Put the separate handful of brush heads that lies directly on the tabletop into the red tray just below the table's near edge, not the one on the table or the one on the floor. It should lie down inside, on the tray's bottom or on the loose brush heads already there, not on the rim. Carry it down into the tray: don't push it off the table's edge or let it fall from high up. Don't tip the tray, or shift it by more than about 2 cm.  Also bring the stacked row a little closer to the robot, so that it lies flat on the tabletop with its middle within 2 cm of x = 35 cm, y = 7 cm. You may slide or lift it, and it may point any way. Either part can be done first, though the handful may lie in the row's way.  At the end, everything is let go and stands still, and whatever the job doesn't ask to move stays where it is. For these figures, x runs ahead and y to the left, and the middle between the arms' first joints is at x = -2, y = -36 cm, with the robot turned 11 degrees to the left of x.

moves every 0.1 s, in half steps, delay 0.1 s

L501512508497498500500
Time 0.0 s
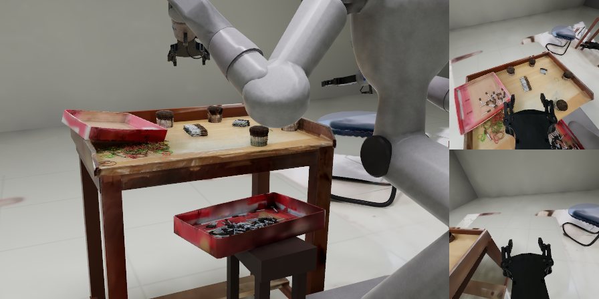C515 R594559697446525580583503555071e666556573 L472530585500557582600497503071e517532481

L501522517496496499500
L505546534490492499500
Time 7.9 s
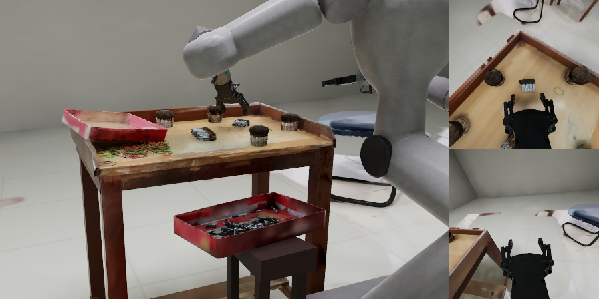C515 R594559697446525580583503555071e666556573 L505574640526579555590500456070e491518526

L522536527501494498500
L524546534501494498500
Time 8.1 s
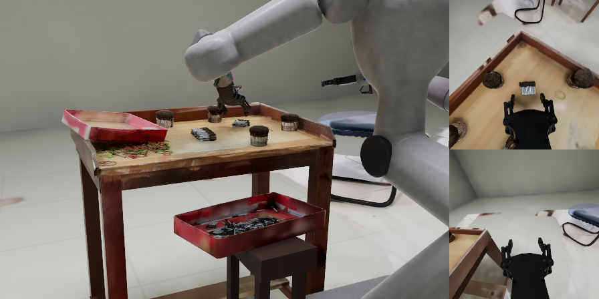C515 R594559697446525580583503555071e666556573 L506577643525579556591500458070e492520528

L522540530
L514534520
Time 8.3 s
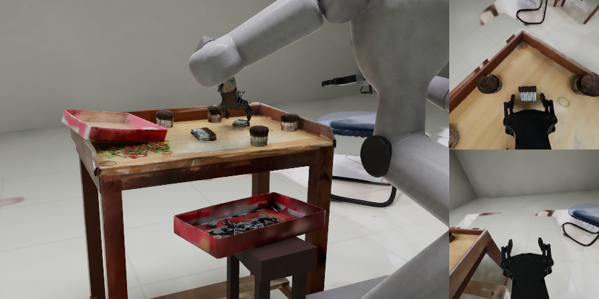C515 R594559697446525580583503555071e666556573 L508581646525578557591500459070e494523530

L505524515
L504516511
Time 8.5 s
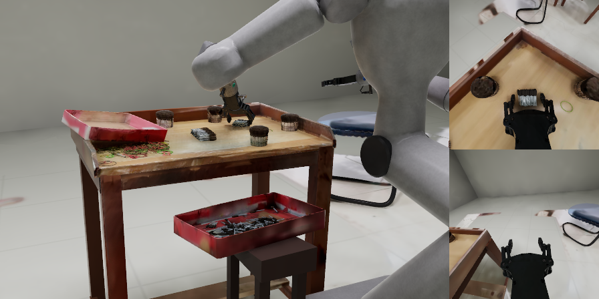C515 R594559697446525580583503555071e666556573 L510585648525579556591500459070e495525533

L500506506
hold
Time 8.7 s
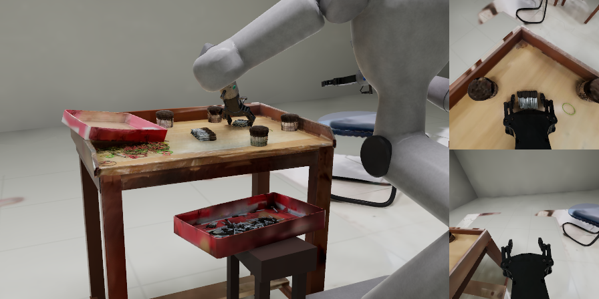C515 R594559697446525580583503555071e666556573 L510586649525579556591500460070e496525533

hold
hold
L499500502500500500460
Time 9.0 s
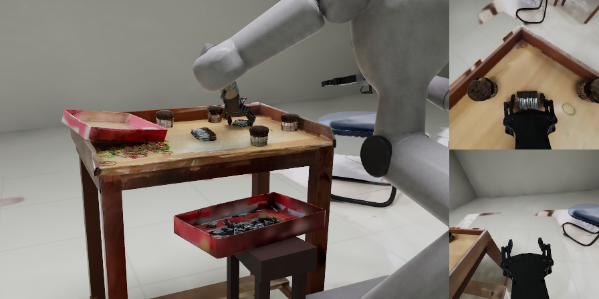C515 R594559697446525580583503555071e666556573 L510586649525579556591500460070e496525534

L500500500500500500460
L502500501500500500460
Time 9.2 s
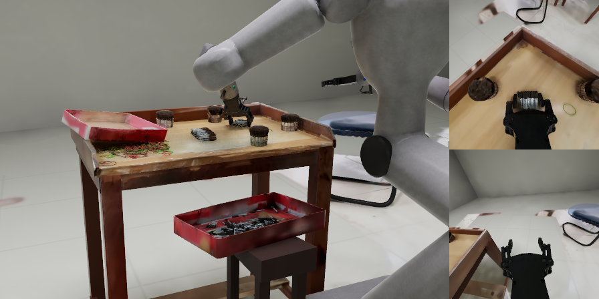C515 R594559697446525580583503555071e666556573 L510586649525579557592500460045e496525534

L501500498500500500460
L501500498500500500460
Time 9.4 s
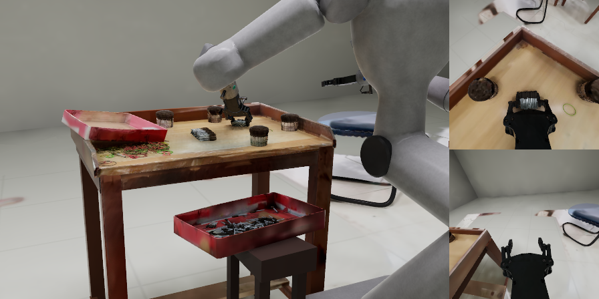C515 R594559697446525580583503555071e666556573 L510586649525578557591500460045e496525534

L500500500500500500460
L498486496
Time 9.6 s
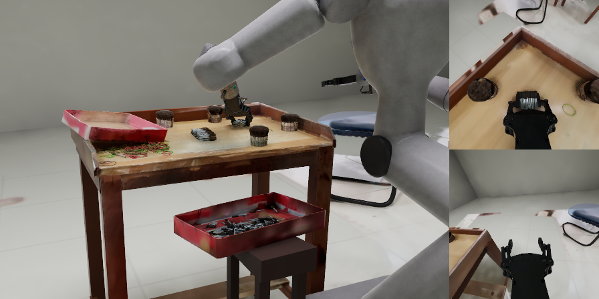C515 R594559697446525580583503555071e666556573 L510586649525578557591500459045e496525533

L498470493500502500490
L494446482500506500490
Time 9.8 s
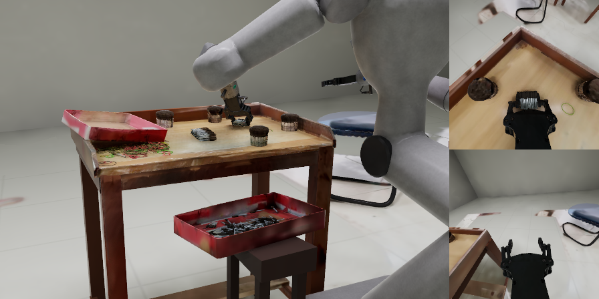C515 R594559697446525580583503555071e666556573 L510584648526579556591500459045e495524533

L494430471502506501490
L487442444502506501490
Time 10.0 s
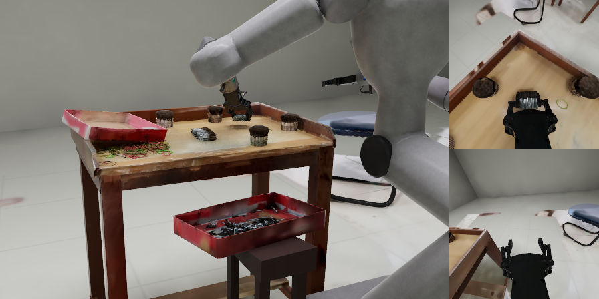C515 R594559697446525580583503555071e666556573 L510577645527579555590500457045e493521529

L489462421502508501490
L483484395499508502490
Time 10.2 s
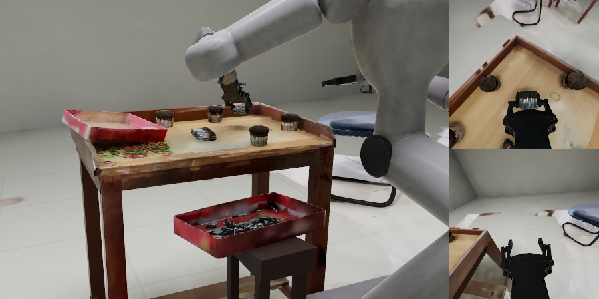C515 R594559697446525580583503555071e666556573 L509573640528578555589500455045e491518524

L483494379499510502490
L479498371499510502490
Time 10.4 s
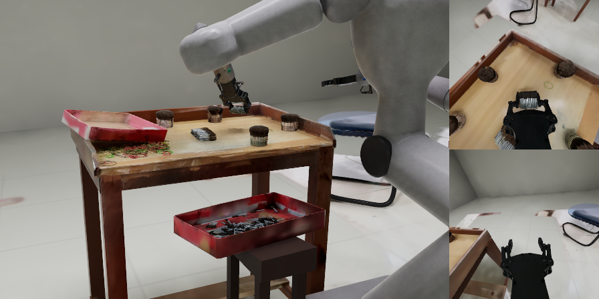C515 R594559697446525580583503555071e666556573 L507571626530578554587501451045e489511511

L481500370497510500490e501416395
L482502371497512500490e505392409
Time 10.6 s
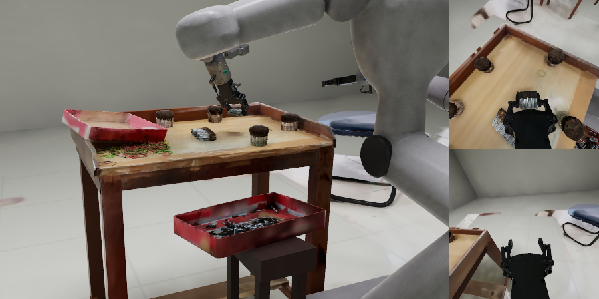C515 R594559697446525580583503555071e666556573 L506571616532578554586501448045e488505503

L486502369497512500490
L486504366496508505490
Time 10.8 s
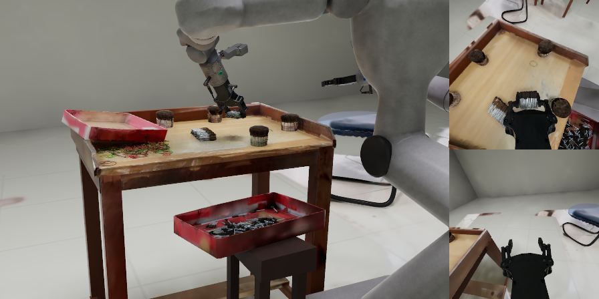C515 R594559697446525580583503555071e666556573 L505570603535577553583500444045e489493495

L494508363495508503490
L504510364494506500490
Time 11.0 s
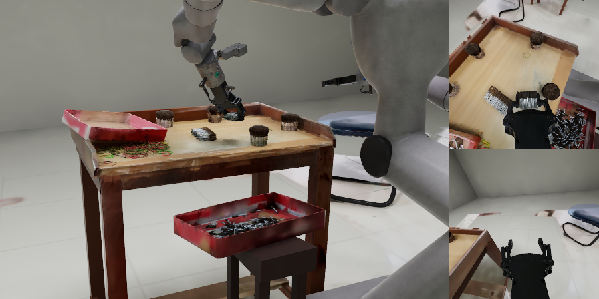C515 R594559697446525580583503555071e666556573 L504570590536577552581502442045e491477490

L506510365
L515510367e539404504
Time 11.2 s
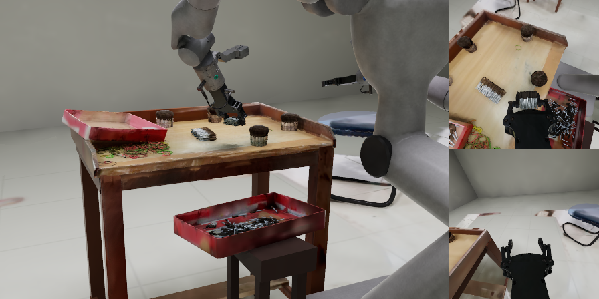C515 R594559697446525580583503555071e666556573 L504570577537578551580501440045e494464490

L519510368
L522522371
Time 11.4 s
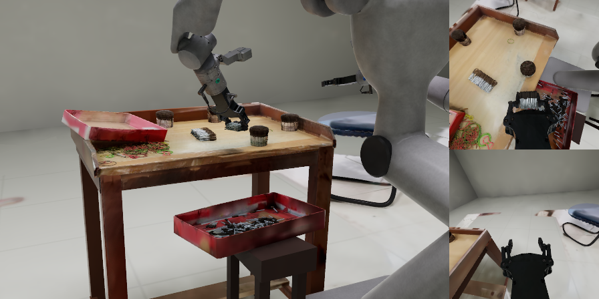C515 R594559697446525580583503555071e666556573 L506571561537578551580502440045e499453490

L522534376
L521558396
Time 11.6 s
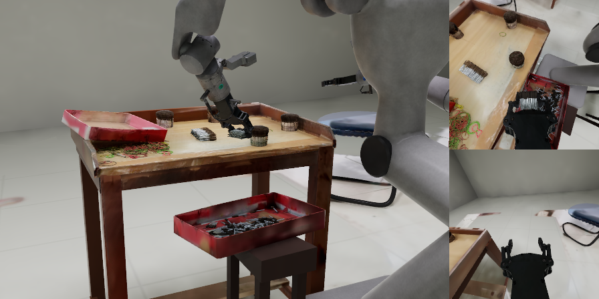C515 R594559697446525580583503555071e666556573 L508573551537578550580502440045e500451491

L516578411
L515600439
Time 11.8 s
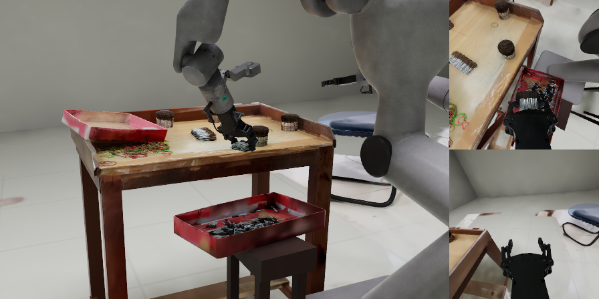C515 R594559697446525580583503555071e666556573 L510582539536579550580502440045e498455490

L511614457
L508620478
